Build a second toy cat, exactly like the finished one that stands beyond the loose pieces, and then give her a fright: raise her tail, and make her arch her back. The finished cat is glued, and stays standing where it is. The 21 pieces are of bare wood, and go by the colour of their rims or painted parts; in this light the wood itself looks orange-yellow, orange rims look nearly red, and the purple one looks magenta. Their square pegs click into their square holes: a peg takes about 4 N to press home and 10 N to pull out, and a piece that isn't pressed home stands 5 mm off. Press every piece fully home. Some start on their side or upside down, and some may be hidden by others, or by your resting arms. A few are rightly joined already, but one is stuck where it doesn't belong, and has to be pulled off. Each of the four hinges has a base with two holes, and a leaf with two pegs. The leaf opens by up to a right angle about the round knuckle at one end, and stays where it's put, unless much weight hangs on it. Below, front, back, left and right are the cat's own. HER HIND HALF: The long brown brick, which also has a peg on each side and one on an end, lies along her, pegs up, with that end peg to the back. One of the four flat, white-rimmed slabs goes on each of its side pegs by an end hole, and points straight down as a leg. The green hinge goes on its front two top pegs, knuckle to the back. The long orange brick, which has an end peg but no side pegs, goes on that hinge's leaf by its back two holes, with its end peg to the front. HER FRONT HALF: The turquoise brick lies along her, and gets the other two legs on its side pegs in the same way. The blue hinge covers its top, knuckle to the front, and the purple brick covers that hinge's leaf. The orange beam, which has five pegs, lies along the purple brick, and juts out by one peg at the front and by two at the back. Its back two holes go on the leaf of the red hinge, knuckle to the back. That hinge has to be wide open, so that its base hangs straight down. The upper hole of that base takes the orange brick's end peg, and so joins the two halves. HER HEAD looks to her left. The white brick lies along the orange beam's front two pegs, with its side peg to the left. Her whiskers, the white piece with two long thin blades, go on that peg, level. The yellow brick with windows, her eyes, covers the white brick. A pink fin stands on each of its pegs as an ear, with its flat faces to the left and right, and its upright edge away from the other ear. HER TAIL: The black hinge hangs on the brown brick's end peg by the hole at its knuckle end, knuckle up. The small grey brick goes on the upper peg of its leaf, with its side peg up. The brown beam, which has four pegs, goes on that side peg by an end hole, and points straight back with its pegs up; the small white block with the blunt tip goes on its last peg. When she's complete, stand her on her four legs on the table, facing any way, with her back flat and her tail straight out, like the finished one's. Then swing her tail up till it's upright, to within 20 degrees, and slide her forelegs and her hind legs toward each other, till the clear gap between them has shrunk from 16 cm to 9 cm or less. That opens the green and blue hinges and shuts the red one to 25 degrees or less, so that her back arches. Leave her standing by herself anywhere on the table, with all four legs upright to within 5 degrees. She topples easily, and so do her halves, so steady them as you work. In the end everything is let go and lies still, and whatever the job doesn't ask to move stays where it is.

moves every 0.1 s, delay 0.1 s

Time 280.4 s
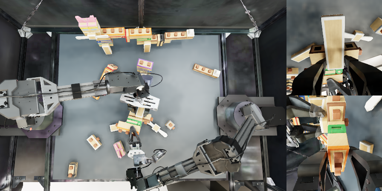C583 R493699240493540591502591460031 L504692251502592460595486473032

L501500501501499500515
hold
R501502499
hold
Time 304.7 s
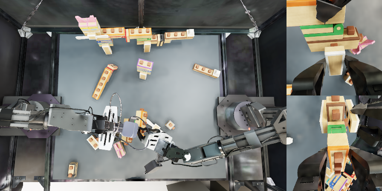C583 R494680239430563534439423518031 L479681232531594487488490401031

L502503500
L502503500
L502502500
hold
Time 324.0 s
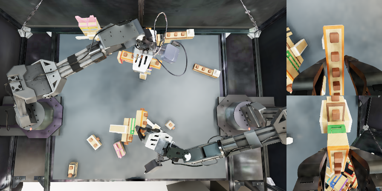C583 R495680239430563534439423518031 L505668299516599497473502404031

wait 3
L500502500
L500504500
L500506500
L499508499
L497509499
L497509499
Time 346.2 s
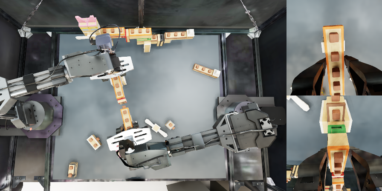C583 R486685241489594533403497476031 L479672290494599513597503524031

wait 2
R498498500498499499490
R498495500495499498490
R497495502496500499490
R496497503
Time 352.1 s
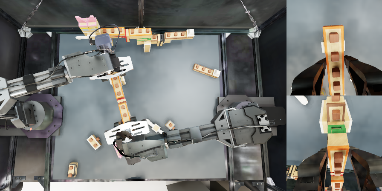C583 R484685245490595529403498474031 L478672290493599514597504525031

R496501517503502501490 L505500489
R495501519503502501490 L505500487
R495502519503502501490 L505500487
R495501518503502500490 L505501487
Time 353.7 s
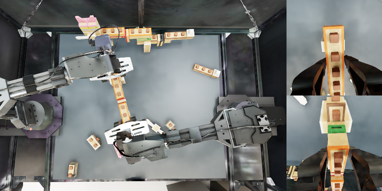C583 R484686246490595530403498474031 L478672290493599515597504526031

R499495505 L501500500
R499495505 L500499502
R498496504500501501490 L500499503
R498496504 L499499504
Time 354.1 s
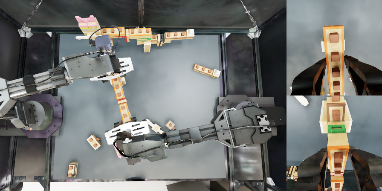C583 R485686245490595529403498474031 L479672290493599514597503525031

R499496504 L500499504
R499496504 L500499504
R499496504 L500499504
R499496504 L500499504
R499496504 L500499504
R499496504 L500500503
R499496504 L500500503
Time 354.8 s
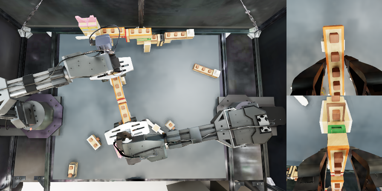C583 R484685245490595529403498474031 L479672290493599513597503524031

R499496503 L500500502
R499497503
R499498502
R499499502
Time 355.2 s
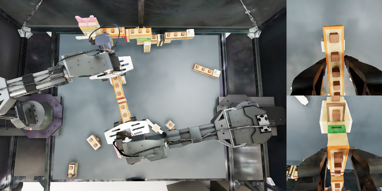C583 R484685246490595529403498475031 L479672291494599513597503525031

R499499502
R499499502
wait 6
R499500503501501501490 L501500497
R498501506503501502490 L501501494
R497501508504500502490 L502501492
R498502510504500501490 L504500490
R499502508 L504500490
R499502509 L505500489
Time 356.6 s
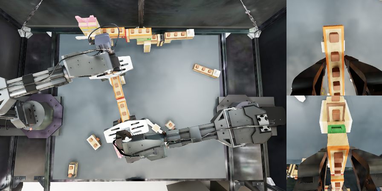C583 R483685247489594531403497475031 L478672291492599514597504525031

R499503511503500500490 L506500487
R499503511503500500490 L506500486
R500503511504501498490 L506501486
R500503511504501497490 L507500485
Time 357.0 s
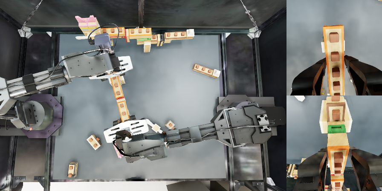C583 R483685247488594531403496475031 L478671291492599514597504525031

R499503510504501497490 L507500485
R498503510503501498490 L506500486
R498504511502501502490 L506500486
R498504510501501506490 L506501485
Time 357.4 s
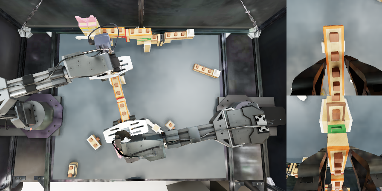C583 R483684247490594532403498475031 L478671291492599515597504526031

R499504510501500505490 L507501485
R500503510 L507501484498501498490
R501502508501501500490 L507500486498502498490
R501502506 L506500487498502498490
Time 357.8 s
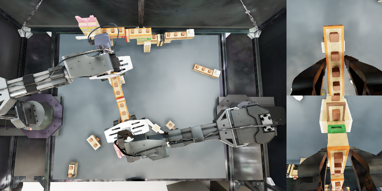C583 R483685248486594532403494475031 L478672291491598515596504526031

R501501505501501498490 L506500488498502498490
R502501504 L506500489498502498490
R501502503501501497490 L505500491498502498490
R500503503 L504500492
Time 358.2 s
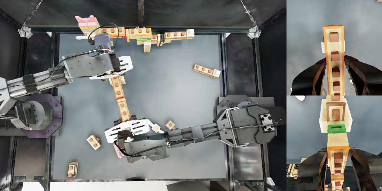C583 R484684247487594531403495474031 L478672291492599515596504526031

R500503502 L503500493
R500505500500500499490 L502500495
R500505500 L502500496
R500504499 L501500497
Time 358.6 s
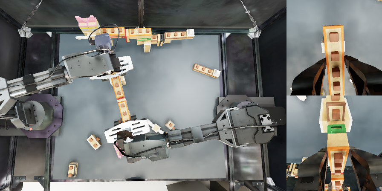C583 R484684247488594532403496475031 L478672291493599514597503526031

R501504498 L501500498
R501504496499500499490 L501500498
R501504496 L501500499
R501504496
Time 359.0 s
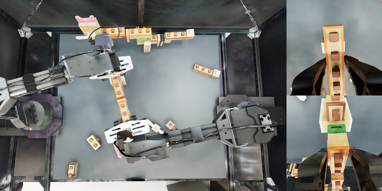C583 R484684247488594531403496475031 L478672291493599514597503525031

R501504496
R501505496
R501504496
R501505496
R501504496
R501504496
R501504497
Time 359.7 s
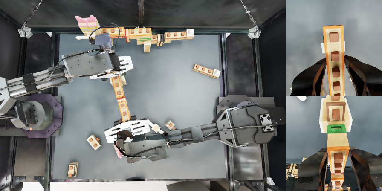C583 R484684247488594531403496475031 L479672291494599513597503525031

R501504497
R500504497
R501504497
R501503497
R501504497
R501503498
R501503498
R501503499
R500502498
R501503498
R501503498
R501502499
R501502499
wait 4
R500501499 L500501500501500500490
R500502499501500499490 L500502500502500500490
R500504499 L500503499503500500490
R500503500502500500490 L499503499504500500490
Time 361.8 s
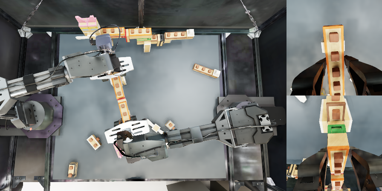C583 R484685247489594531403497475031 L479673290494599514597503524031

R499502500 L498502499
R499501500 L498501500
R499500501502500501490 L498500501
R499500502 L498500502
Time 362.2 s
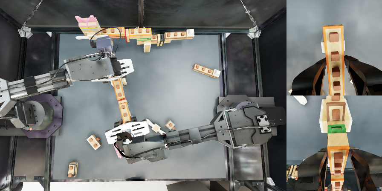C583 R484687246490594532403498475031 L479674290494598516597502524031

R499500501502500501490 L498500501
R499499501 L498500501
R499501501 L498500501
R499501501 L498501501
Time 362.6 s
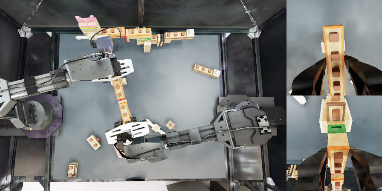C583 R484688246489594534403498475031 L479674290494598517597502524031

R499502501 L499500501
L499499501
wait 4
R500500501501500500519
R500500501500500500519
R500500500500500500516
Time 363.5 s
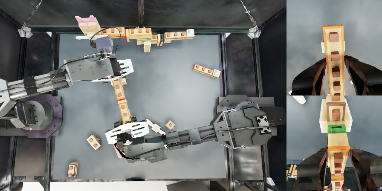C583 R484689247489593534403498475039 L479674290494598517597502524031

L499501501
R499498499
R499498499
hold
R500493497
R500487496
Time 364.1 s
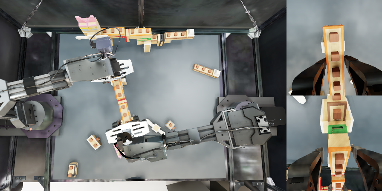C583 R484689247490593534403498475048 L479674289494598517597502524031

R501482494
R500482493
R501480493
R502478493498499502500
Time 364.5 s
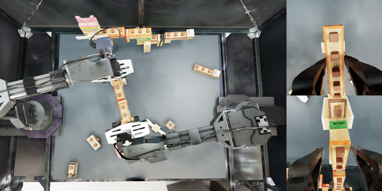C583 R485686247491593535403499477048 L479674289494598517597502524031

R503476494498499502500
R503472494497499503500
R502475494498499503500
R504476497497500504500
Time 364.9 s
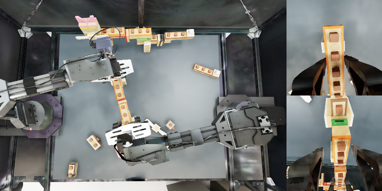C583 R486682246492594533403499478048 L479674289494598517597502524031

R506477500496500504500
R509476503495501503500
R510477505495501503500
R511479507495502502500
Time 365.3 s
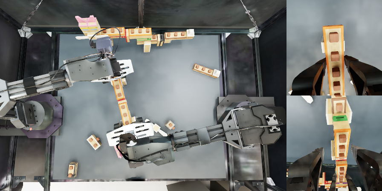C583 R487677245490595530402496478048 L479674289494598517597502524031

R508482505497501502500
R506488503
R504492500
R503493499
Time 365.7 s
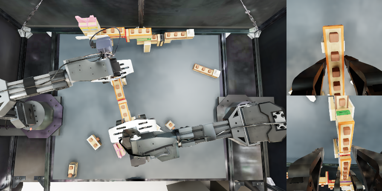C583 R490674247490596527402495481048 L479674290494598517597502524031

R502493499
R502493500
R501494500
R501497500
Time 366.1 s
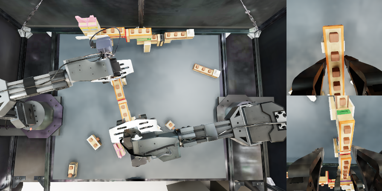C583 R490672247489596526402494481048 L479674290494598517597502524031

hold
hold
hold
hold
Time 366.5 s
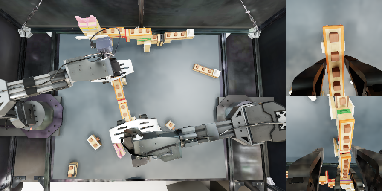C583 R490672247488596526402494480048 L479674290494598517597502524031

hold
R504497504498501501500
R516489512492504503500
R531482522485508505500
R544476529480512508500
R550478527479514510500
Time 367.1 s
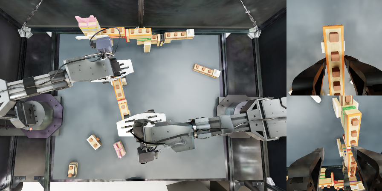C583 R498667251486598516402488487048 L479674290494598517597502524031

R547484519481513509500
R533493509487509506500
R516501501493505502500
R504505498497502500500
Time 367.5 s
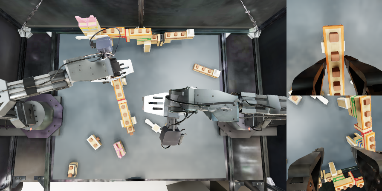C583 R512659258476597500403476504048 L479674290494598517597502524031

R500507498
R499506498
R498505498
R498506498
